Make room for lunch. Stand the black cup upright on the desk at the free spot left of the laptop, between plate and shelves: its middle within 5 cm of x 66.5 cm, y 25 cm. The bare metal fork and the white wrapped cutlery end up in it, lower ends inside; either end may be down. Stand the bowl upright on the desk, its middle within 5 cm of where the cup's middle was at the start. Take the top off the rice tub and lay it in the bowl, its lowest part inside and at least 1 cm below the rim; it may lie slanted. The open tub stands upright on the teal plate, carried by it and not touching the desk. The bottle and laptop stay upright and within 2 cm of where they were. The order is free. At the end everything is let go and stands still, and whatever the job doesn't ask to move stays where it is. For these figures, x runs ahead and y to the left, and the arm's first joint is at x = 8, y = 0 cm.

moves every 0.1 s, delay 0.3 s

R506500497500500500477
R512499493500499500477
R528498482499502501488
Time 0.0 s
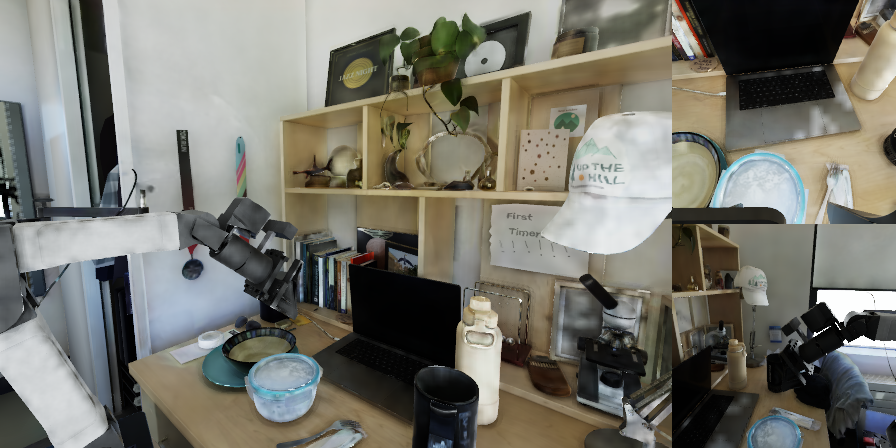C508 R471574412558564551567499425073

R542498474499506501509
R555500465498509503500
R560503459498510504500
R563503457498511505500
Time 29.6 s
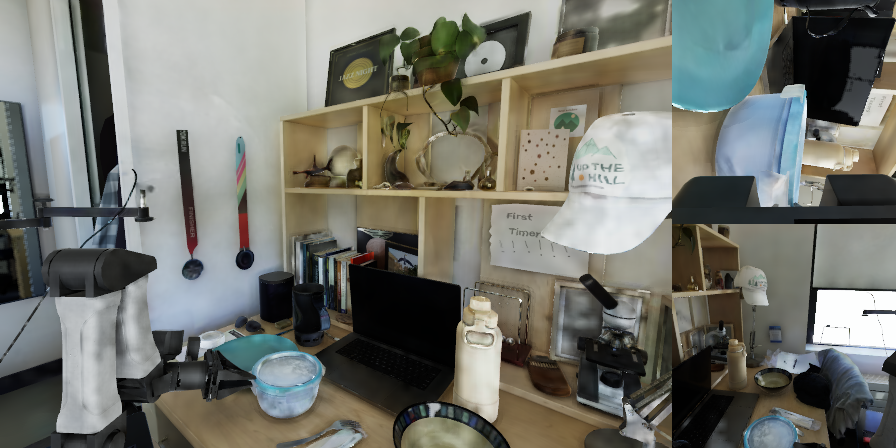C508 R453615415586522546518403514011

R526440492505503495491
R549450478505510497491
R564466467502514499494
R571498458493515504500
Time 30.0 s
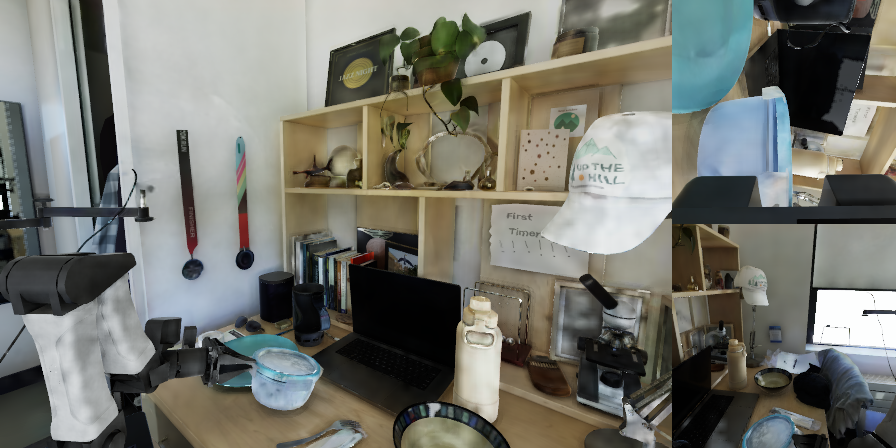C508 R454604416584519551514402514008

R569523457486513509500
R500500500500500500500
R500500500500500500500
R491499504
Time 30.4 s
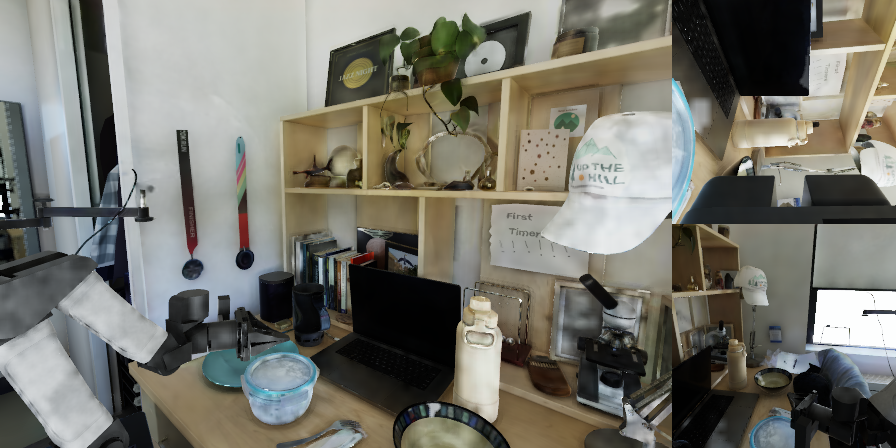C508 R477587405593508536509400497000

R509508480497507502500
R505513483495507503500
R499513491495504503500
R499513492495503504500
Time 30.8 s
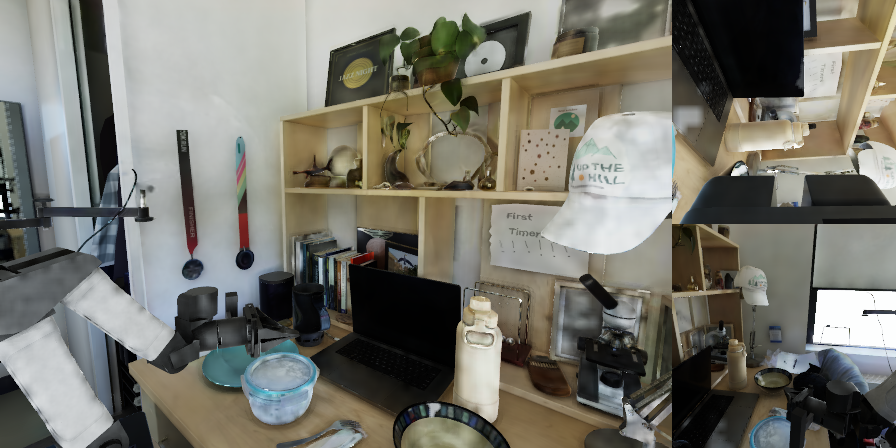C508 R479584406592504538507400494000

R499515492495503504500
R498515493495503504500
R498513493495503504500
R499512494496502503500
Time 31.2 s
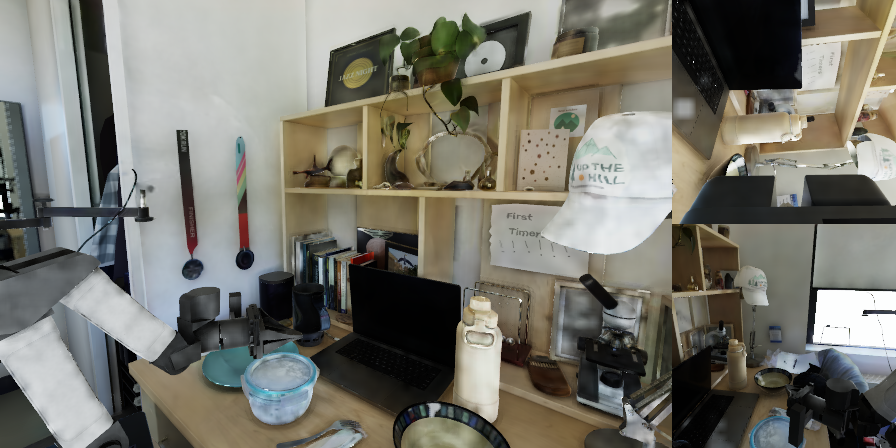C508 R481584405593504536507400494000

R498509496497501502500
R499506497
R499502499
hold
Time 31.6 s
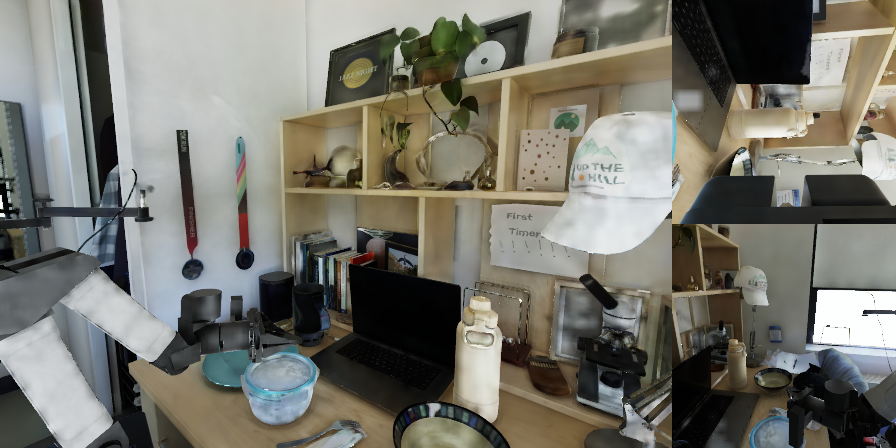C508 R480587403594508534509400497000

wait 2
R498500502501500501500
R493506506501499503500
R485513511500498507500
R476520515500498510500
R467526516498498513500
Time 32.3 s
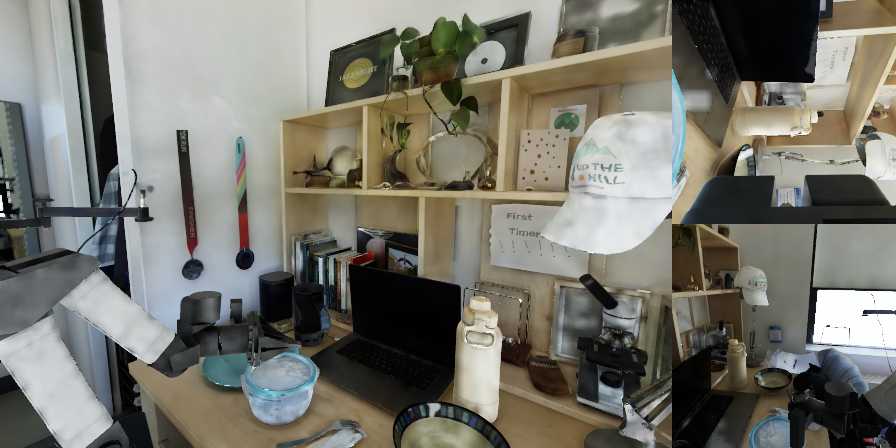C508 R480588403594509534510401499000

R460528514497500514500
R456526509496501513500
R453521503496503510500
R453515497495504507500
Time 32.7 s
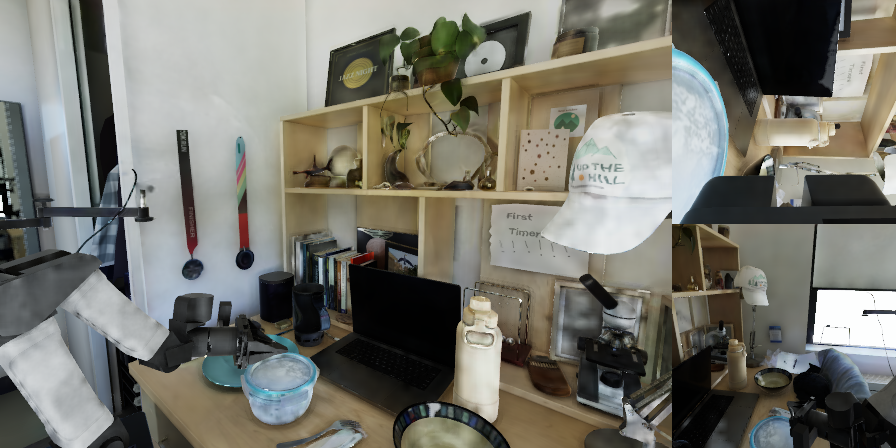C508 R470595409590519539520402502000

R455508491495504503500
R459501486496504499500
R465495483497503496500
R471490483498502494500
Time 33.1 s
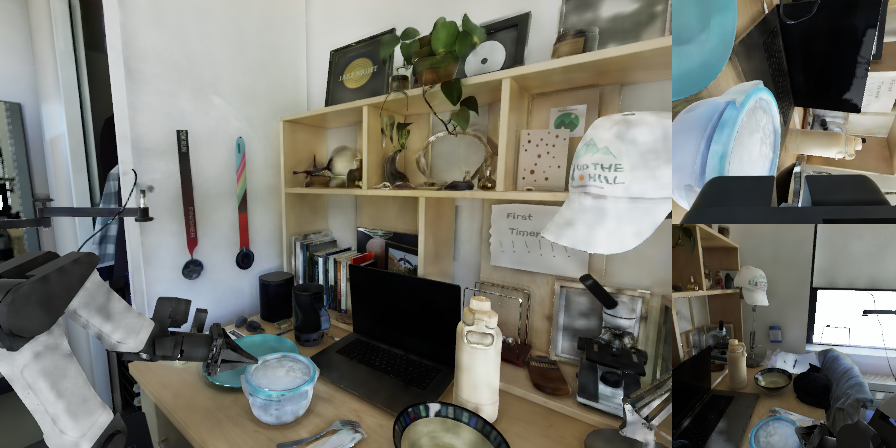C508 R453603412585531542530405509000

R478486485500502493500
R484484489501502493500
R491485492502502495500
R496488496503503497500
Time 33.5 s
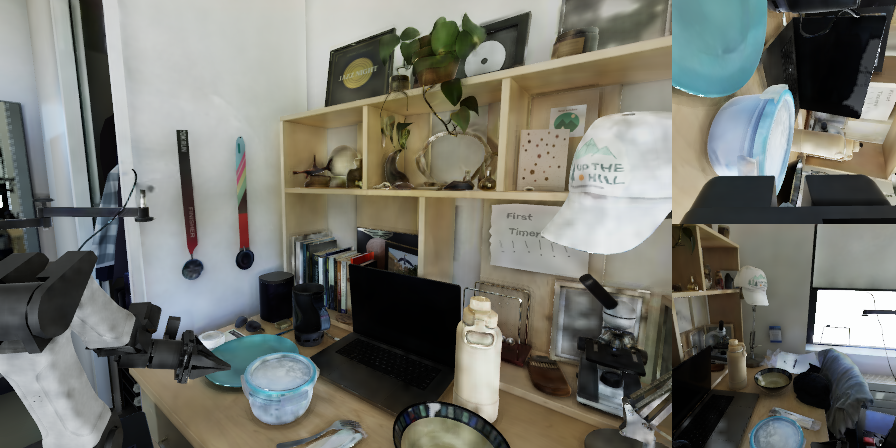C508 R440604409585531543527405516000

R499490499503503498500
R500491502503502499500
R499492504503501500500
R499492505503501500500
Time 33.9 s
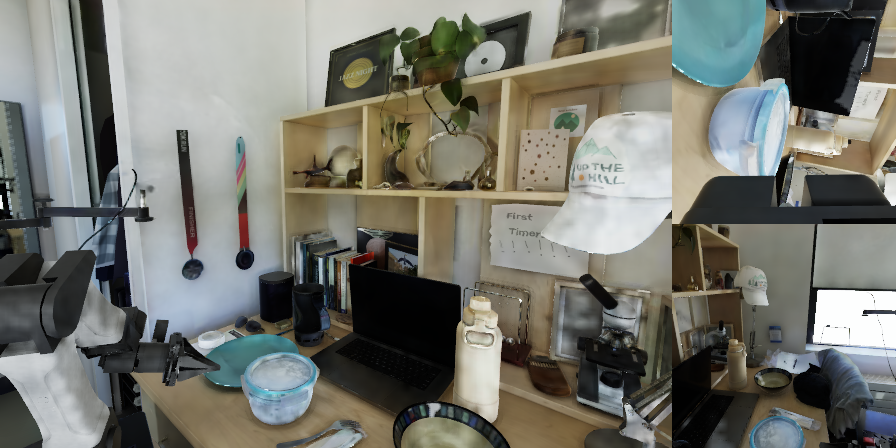C508 R437602406586527542522404517000

R499493505503501500500
R499494505
R500497503
hold
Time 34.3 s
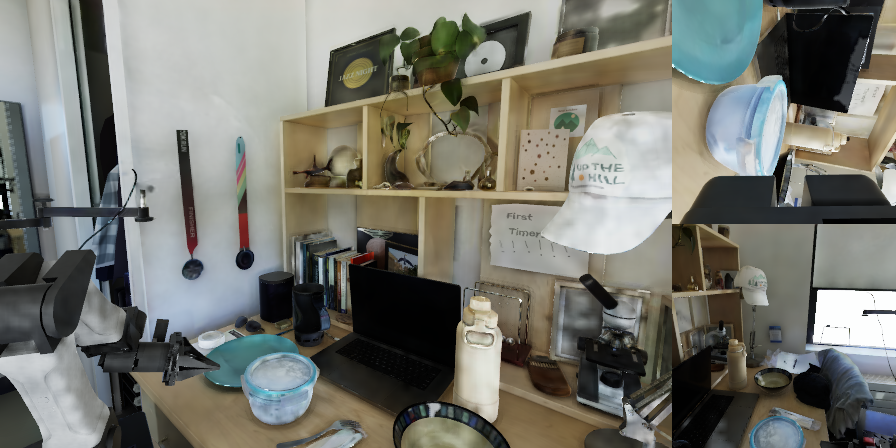C508 R437601406587526541522404516000

hold
hold
hold
hold
R501503508505499500530
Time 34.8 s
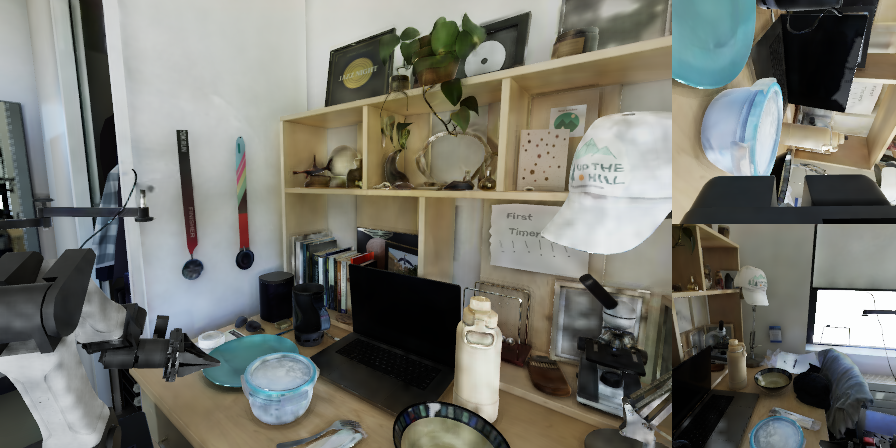C508 R437600407587526541522403514000

R502507515508498501530
R505515513508498500525
R510523508505498499500
R511527503501498499500
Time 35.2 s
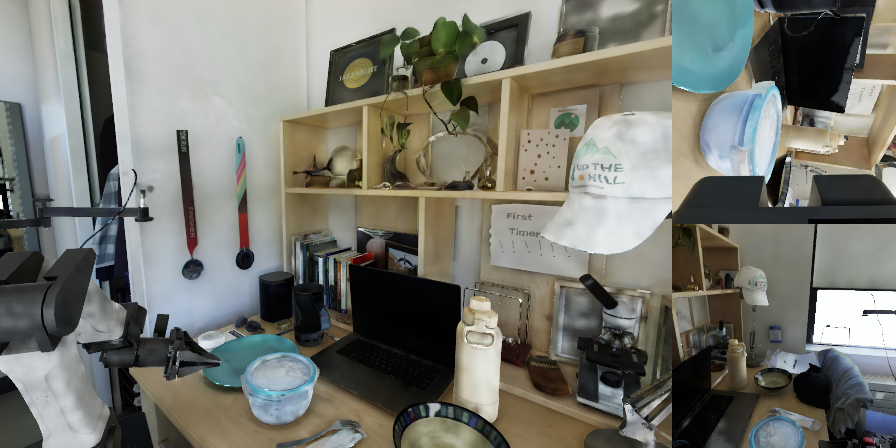C508 R437600408587525543522403511016

R511527503500498499500
R508525502498498499500
R507524499497498499500
R505516499498498500500
